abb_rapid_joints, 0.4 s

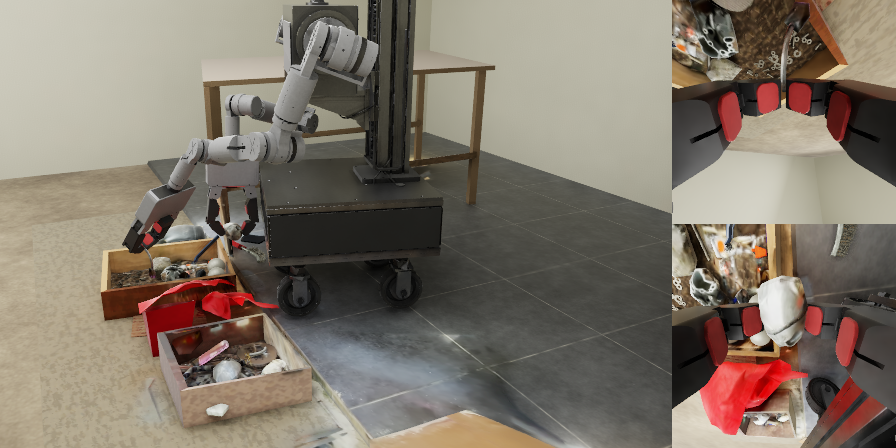R joints 107 -100 39 89 8 -100 -45, 364 -156 169, 5 10 -99, -99 -15 -7, 34. L joints -111 -107 151 -52 9 44 148, 664 -30 181, 48 -35 -80, 63 78 4, 2. Torso joints 132. Base. Camera 334 1919 949, -15 -93 -34, -99 16 0
T_ROB_R: MoveAbsJ [107.0,-99.7,39.1,89.1,8.5,-100.3,-45.4], vmax, fine, tool0;
T_ROB_R: g_MoveTo 34.2;
T_ROB_L: MoveAbsJ [-110.7,-107.0,150.9,-51.9,9.0,44.0,147.5], vmax, fine, tool0;
T_ROB_L: g_MoveTo 1.8;
Set_torso [132.3];
Set_base [0.0,0.0,0.0];

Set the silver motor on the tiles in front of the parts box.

T_ROB_R: g_MoveTo 24.6;
T_ROB_L: MoveAbsJ [-113.8,-111.7,149.8,-39.5,8.7,38.7,147.4], vmax, fine, tool0;
T_ROB_L: g_MoveTo 1.4;
Set_base [0.0,-0.1,0.0];
